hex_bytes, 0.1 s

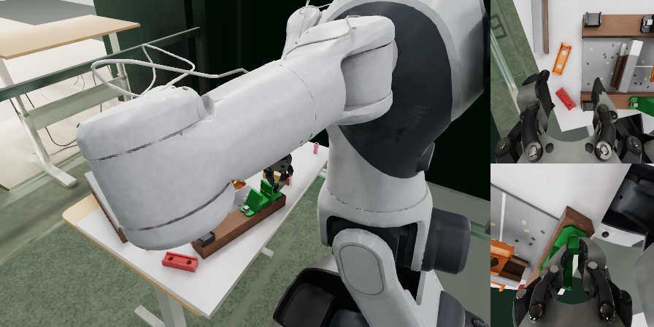R 96 619 721, 0 100 0, 95 0 -31, 13. L -214 482 591, -34 86 37, 75 0 67, 55. Camera 698, 0 60 80, 100 0 0

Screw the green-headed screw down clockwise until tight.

8047FC8007FF7FE8E1FFF8008008008008008008B7
